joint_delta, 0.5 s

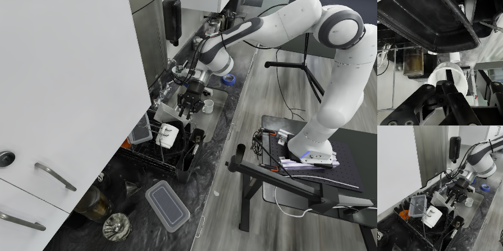R joints -33 20 31 -113 58 124 -116, 636 127 445, 19 81 -56, -96 26 6, 35. Camera 479 675 1067, 15 -62 -77, -97 -24 0

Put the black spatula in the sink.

R472394497372565528412503
